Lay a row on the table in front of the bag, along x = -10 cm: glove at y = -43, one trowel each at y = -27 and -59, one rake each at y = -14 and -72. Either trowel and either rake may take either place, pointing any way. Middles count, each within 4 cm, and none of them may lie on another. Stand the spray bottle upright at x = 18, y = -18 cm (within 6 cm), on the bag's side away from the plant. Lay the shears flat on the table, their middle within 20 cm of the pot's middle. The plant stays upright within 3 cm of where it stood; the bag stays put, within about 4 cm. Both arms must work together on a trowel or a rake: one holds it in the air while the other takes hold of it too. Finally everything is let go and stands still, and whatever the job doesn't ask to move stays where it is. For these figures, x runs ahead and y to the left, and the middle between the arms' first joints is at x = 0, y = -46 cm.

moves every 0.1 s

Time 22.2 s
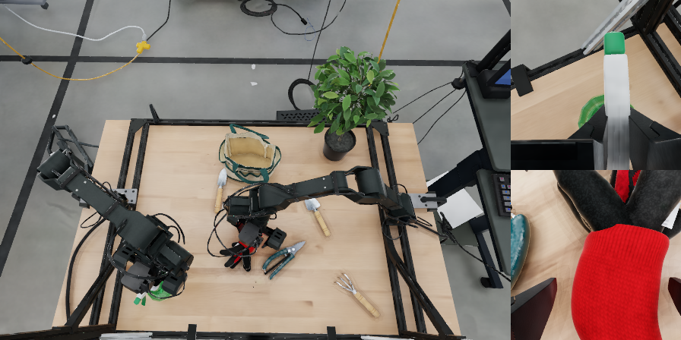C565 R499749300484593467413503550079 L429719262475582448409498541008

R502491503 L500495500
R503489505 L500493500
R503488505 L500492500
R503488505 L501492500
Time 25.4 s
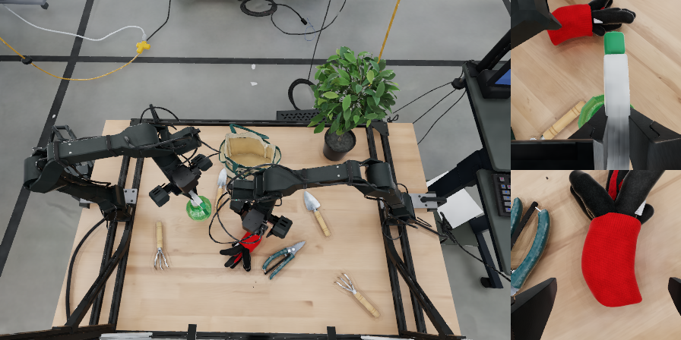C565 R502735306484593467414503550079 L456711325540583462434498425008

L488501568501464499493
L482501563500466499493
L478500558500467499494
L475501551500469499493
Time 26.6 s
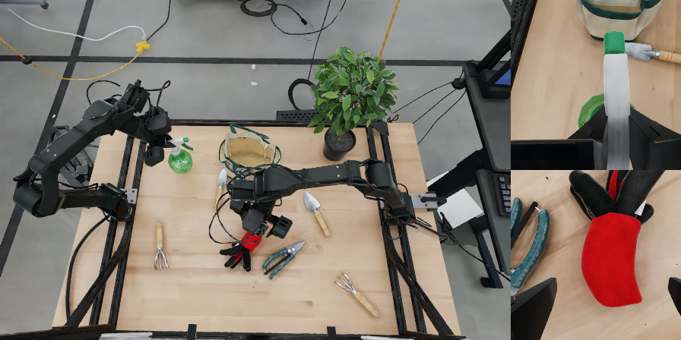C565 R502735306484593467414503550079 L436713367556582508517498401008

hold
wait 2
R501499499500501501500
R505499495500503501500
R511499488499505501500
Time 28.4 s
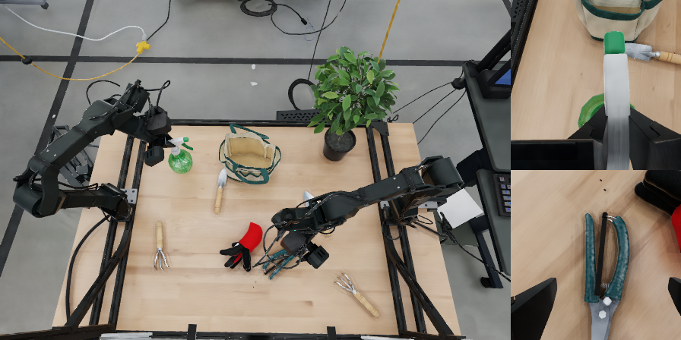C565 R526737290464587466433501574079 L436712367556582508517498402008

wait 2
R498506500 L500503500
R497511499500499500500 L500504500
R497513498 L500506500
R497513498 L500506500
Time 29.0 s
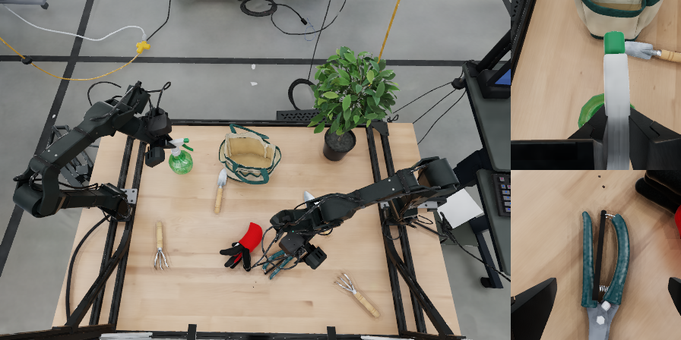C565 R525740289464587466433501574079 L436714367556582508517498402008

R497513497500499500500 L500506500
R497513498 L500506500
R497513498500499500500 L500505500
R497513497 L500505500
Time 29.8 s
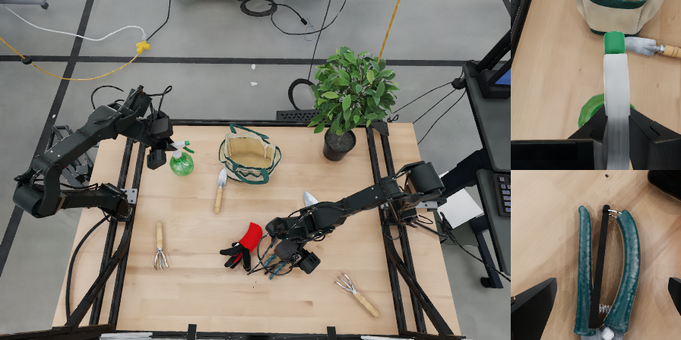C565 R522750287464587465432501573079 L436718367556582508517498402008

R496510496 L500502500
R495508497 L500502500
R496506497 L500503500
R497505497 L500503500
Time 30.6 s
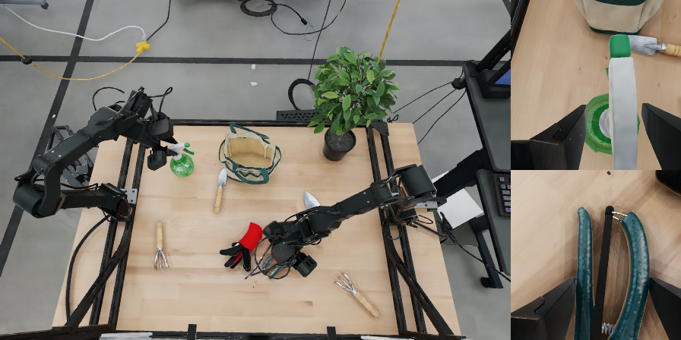C565 R520754285465587465431501573052 L436719367556582508517498402039

R500500500500500500460
R499500501500500500460
hold
R500495500 L498497500
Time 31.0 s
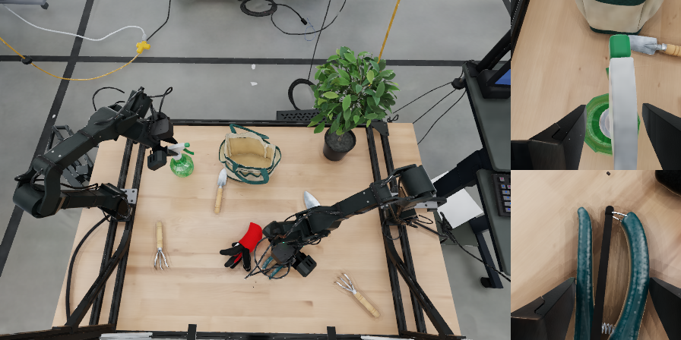C565 R520754285465587465431502573052 L436719367556582508517498402039

R501489500 L495494499
R500486500 L494492499
R498484500 L495492499
R499485500 L496492499
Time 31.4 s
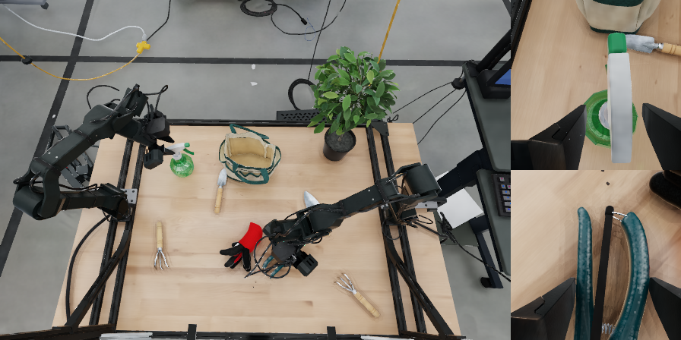C565 R520749285465587465432502573052 L434716366556582508517498402039

R500486500 L495492499
R500485500 L495492499
R499485500 L495492500
R499485500 L495492500
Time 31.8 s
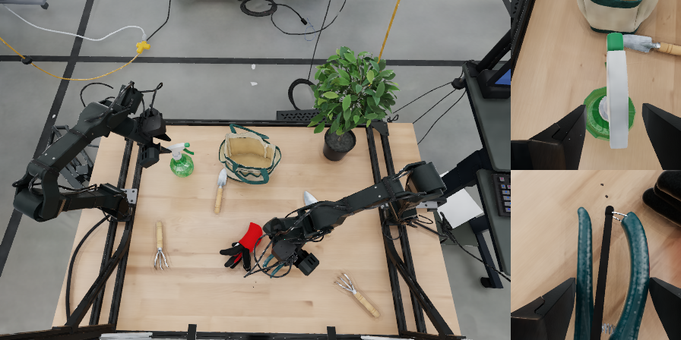C565 R520743285465587465432502573052 L432713366556582508518498402039

R499485500 L495492500
R500485500 L495492499
R500485500 L495492499
R499485500 L494492499
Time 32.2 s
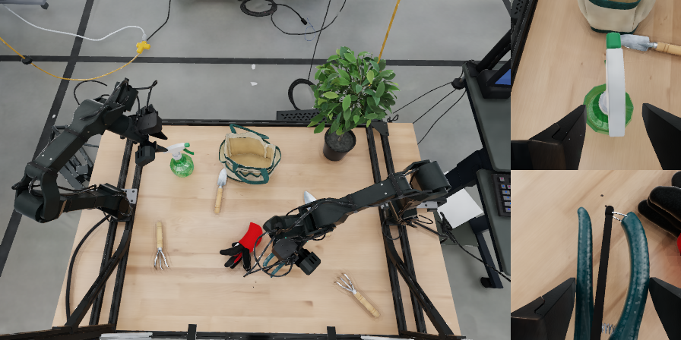C565 R520738285465587465431502573052 L430710366556582508517498402039

R499485500 L495492499
R499485500 L495493499500500500505
R500485500 L495492500500500500505
R500490500 L497496500
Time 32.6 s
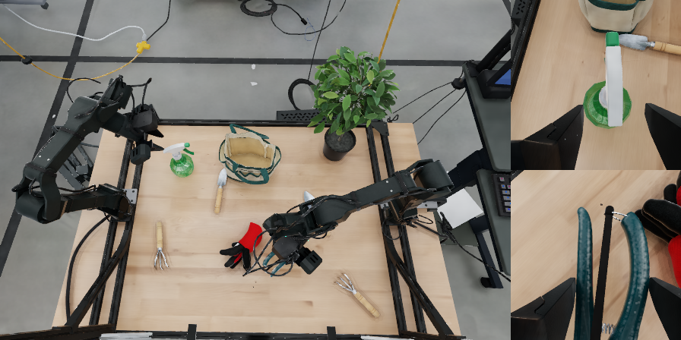C565 R520733285465587465431502573052 L428707365556582508518498402043

R500496500 L499498500
hold
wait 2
R500500508500503500490
R501502528501513499490
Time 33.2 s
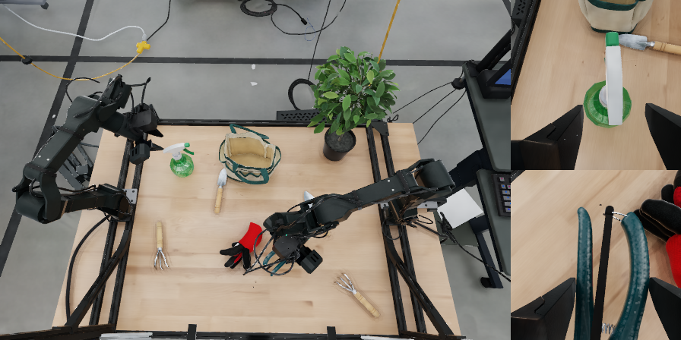C565 R520732287464587466434502575052 L428707365557582508517498402044

R507507555501526498490
R515511578501538497490
R526515591501546497490
R539516596501552499490
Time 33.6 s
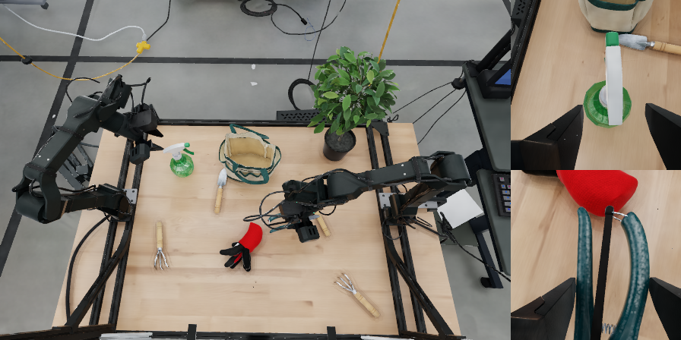C565 R528736318455589490482502598052 L428707365557582508517498402044

R551518593501554500490
R559519585501554501490
R563520569501550502490
R559518553501543502490
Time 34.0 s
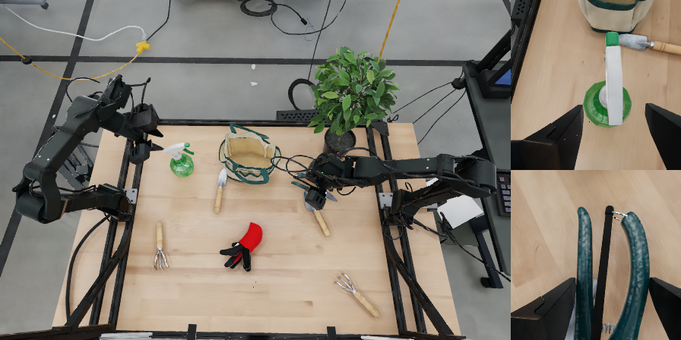C565 R551744349459588524552500586052 L428707365557582508517498402044

R548514536501533503490
R530508521501520502490
R512504508501507501490
R502501502
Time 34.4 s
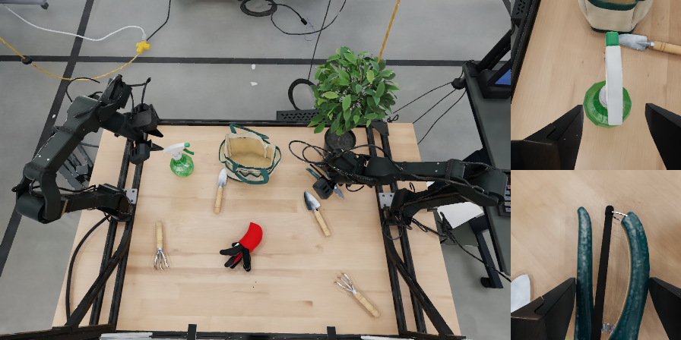C565 R561747357464586535571501571052 L428707365556582508517498402044

hold
hold
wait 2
R500504500
R500509500
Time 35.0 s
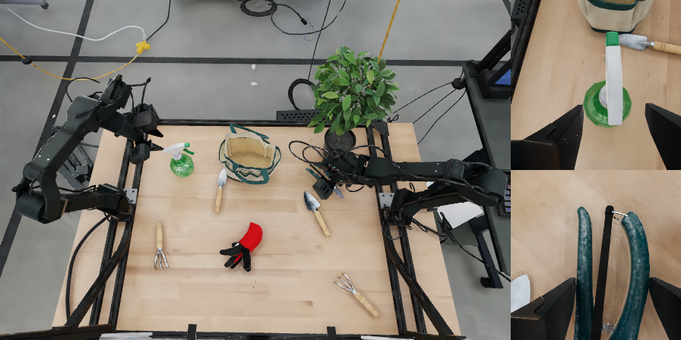C565 R561748357464586535571501571052 L428707365556582508517498402044

R501512499
R500512500
R499509500
R500507500
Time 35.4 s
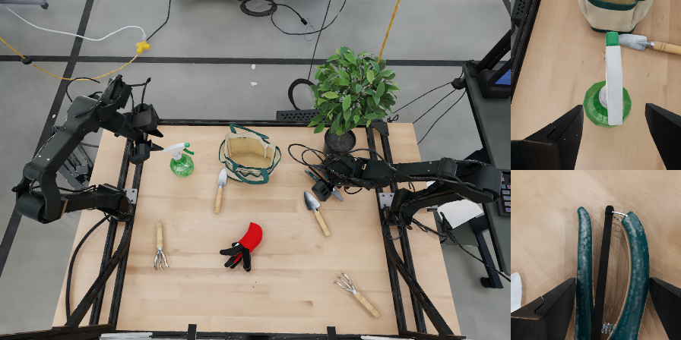C565 R561752357464586535570501571052 L428707365556582508517498402044

R500506500
R500506500
R500504500500501500519
R500502500499500500519
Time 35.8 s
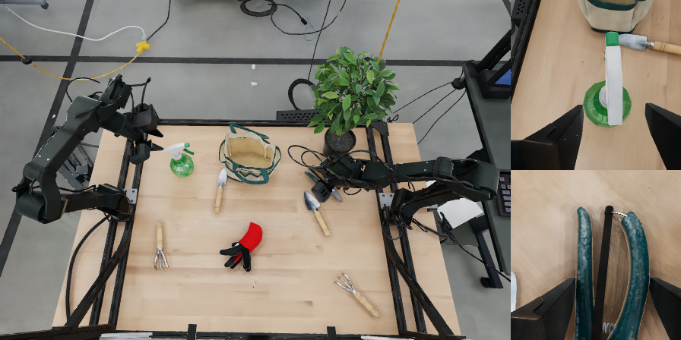C565 R561753357464586535571501571060 L428707365557582508517498402044

R500500500500500500517
hold
hold
hold
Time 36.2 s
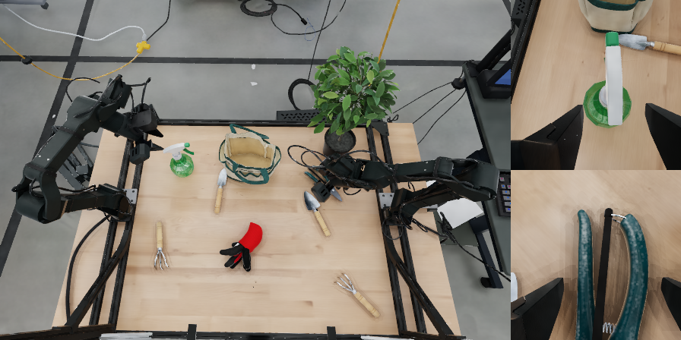C565 R561753357464586535571501571069 L428707365557582508517498402044

hold
R502496498
R504492496
R505490495
R504490495
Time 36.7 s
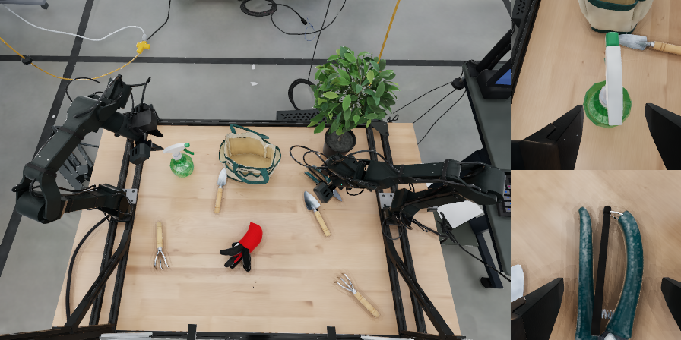C565 R562750355464586535570501571069 L428707365557582508517498402044

R504489496
R505489496
R505490496
R504490495
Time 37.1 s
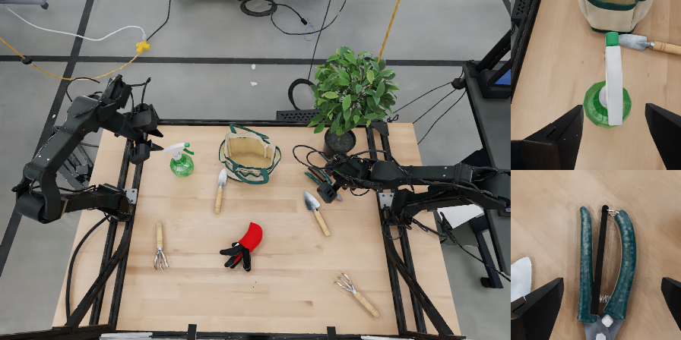C565 R564747354464586535570500571069 L428707365557582508517498402044

R504489495
R504489496
R503493497
R501497499
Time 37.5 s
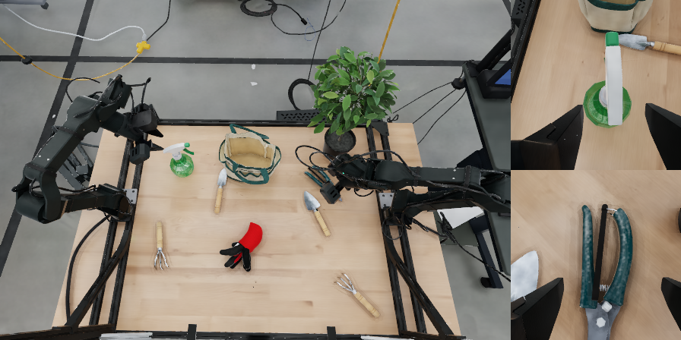C565 R566743352464586535570500571069 L428707365557582508517498402044

hold
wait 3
R498500497497500499500
R493500489490502497500
R487499478482504493500
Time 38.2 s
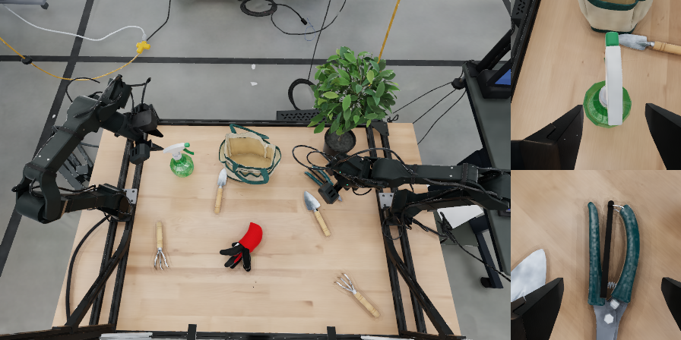C565 R564743349467590529572504569069 L428707365557582508517498402044

R483497468476506489500
R481495461473509486500
R483495457472512482500
R486494457475514479500
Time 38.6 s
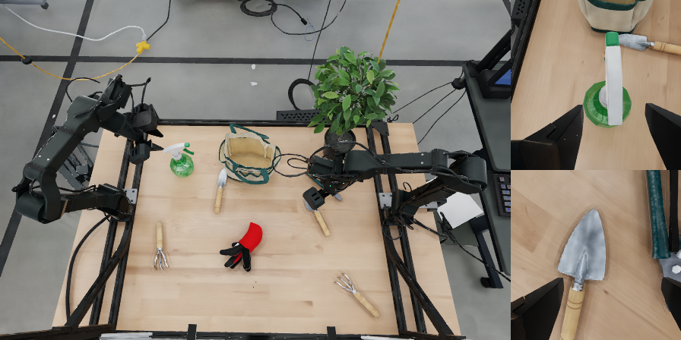C565 R557741334490599497583510555069 L428707365557582508517498402044

R488493461479514480500
R491494469485512482500
R494496481491508489500
R498499493497503495500
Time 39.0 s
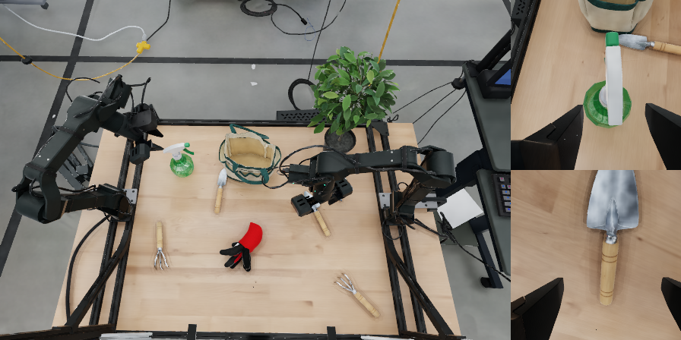C565 R553739323509597479591501542069 L428707365557582508517498402044

R500500499
hold
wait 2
R501506499500501500492
R502511498500501500492
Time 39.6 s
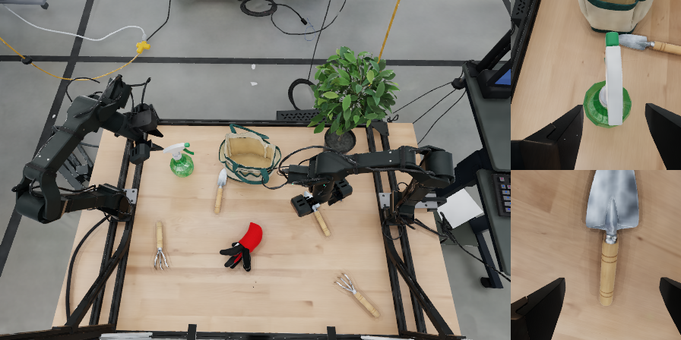C565 R554740323509597479591500541065 L428707365557582508517498402044

R503513498500501500487
R502512499500501500491
R503512498500502500486
R503512498500502500490
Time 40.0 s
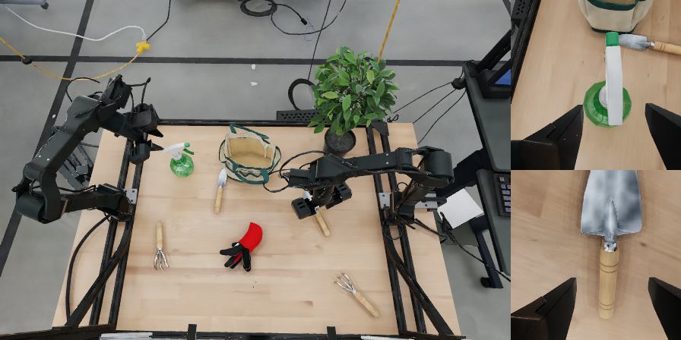C565 R555745323509597479592500540048 L428707365557582508517498402044

R503513498500501499494
R502513498
R501512497
R502513497
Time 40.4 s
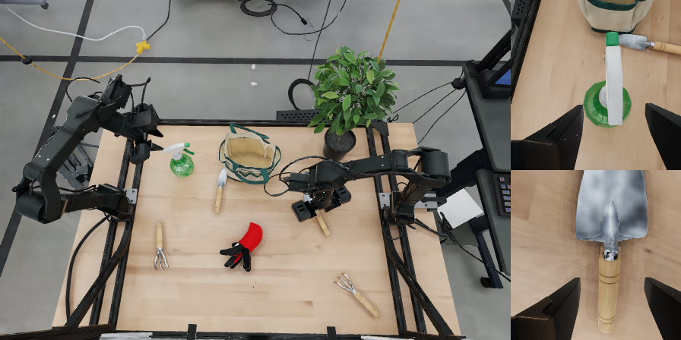C565 R555750322509597479592500540045 L428707365557582508517498402044

R501511498
R501509498
R501507498
R501506498
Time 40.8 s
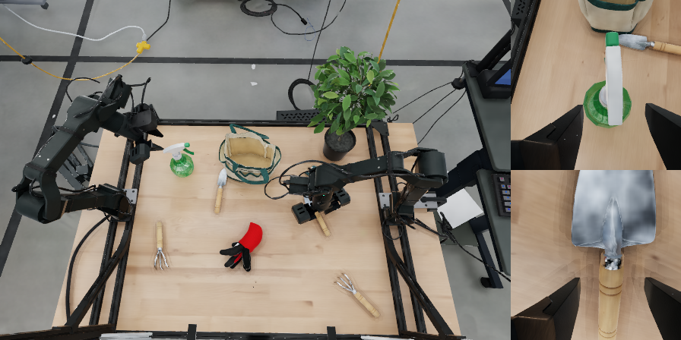C565 R556753321509597479592500540045 L428707365557582508517498402044

R500504499500500500460
R500501499500500501460
R501500500500500500469
R501500500499500500485
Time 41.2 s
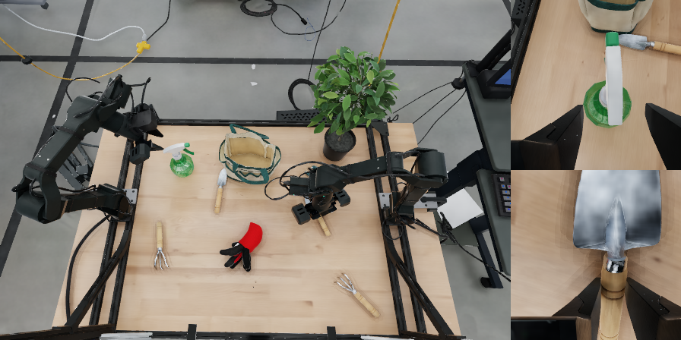C565 R556754321509597479592500540016 L428707365557582508517498402044

R500500500499500500485
R500500500500501500485
R500495500
R500490500
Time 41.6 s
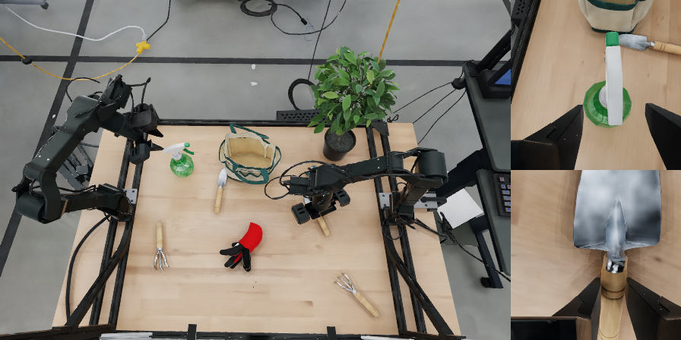C565 R555753321508597479592501539016 L428707365557582508517498402044

R499486500
R500486500
R500486500
R500487500
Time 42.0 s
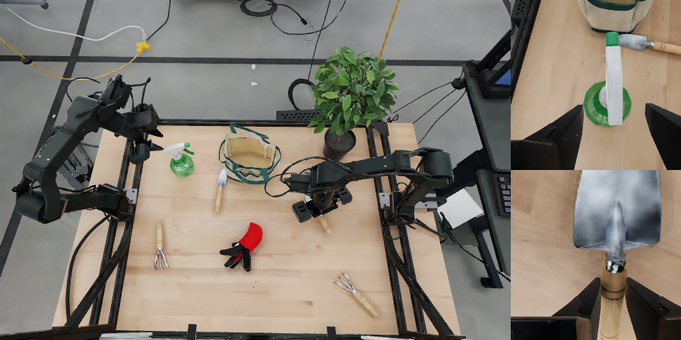C565 R555748321508597479592501539016 L428707365557582508517498402044

R500487500
R500487500
R500486500
R499486500
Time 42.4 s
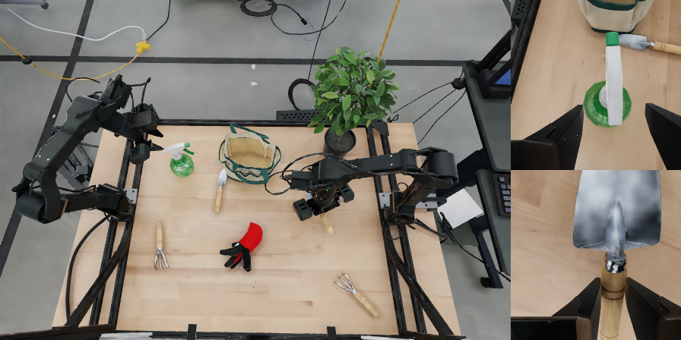C565 R555742321508597479592501539016 L428707365557582508517498402044

R499486500
R500487500
R500492500
R500497500
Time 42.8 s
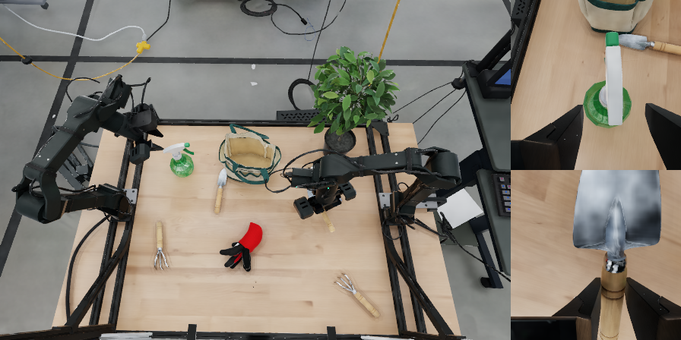C565 R556739321509597479592500539016 L428707365557582508517498402044

hold
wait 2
L501500500501502501500
L506499500502506502500
L512498500504512504500
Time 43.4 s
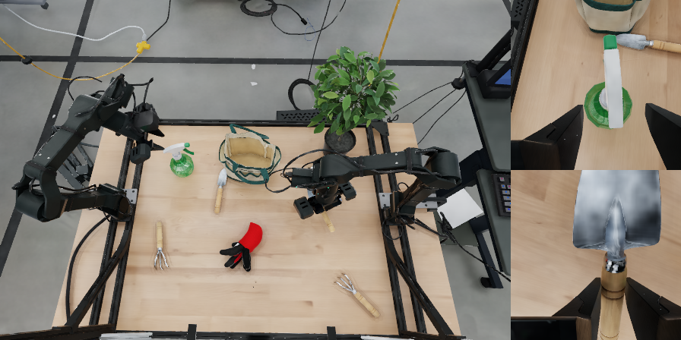C565 R556738321509597479592500539016 L429707365555583507512500401044

L518498500506518507500
L525498500508524508500
L531499498510530509500
L538500495512534510500
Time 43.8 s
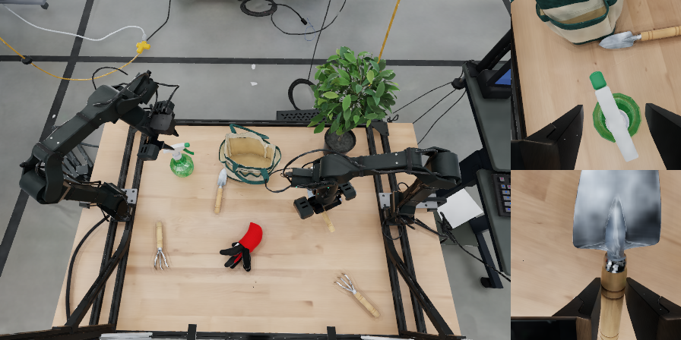C565 R556738321509597479592500539016 L440707365547588498476511404044

L544501491513538510500
L549503486514541510500
L553506479515544510500
L556508471516546510500
